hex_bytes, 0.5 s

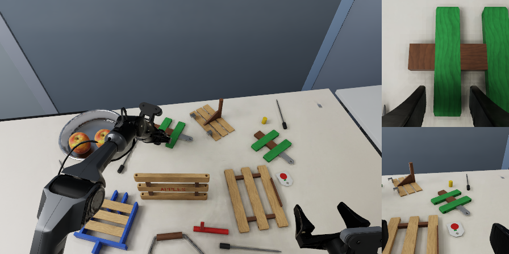R 295 553 227, -11 17 98, 99 8 9, 100. L -129 717 571, 22 82 53, 93 0 -38, 44. Camera 746, 0 76 65, 100 0 0

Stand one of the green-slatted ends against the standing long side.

8008008008008008000007FF8008A280080080091C
